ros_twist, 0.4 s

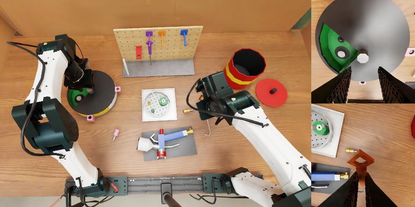R 281 -166 133, 29 3 -96, 29 -95 6, 13. L 393 318 114, -4 -2 -100, 5 -100 2, 49. Camera 68 26 801, 34 0 -94, -3 -100 -1

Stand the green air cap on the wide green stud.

right_twist: {linear: {x: -0.034, y: -0.070, z: -0.051}, angular: {x: -0.12, y: 0.39, z: 0.00}}
right_gripper: {position: 0.000}
left_twist: {linear: {x: -0.022, y: -0.113, z: 0.003}, angular: {x: -0.01, y: -0.05, z: -0.25}}
left_gripper: {position: 0.050}
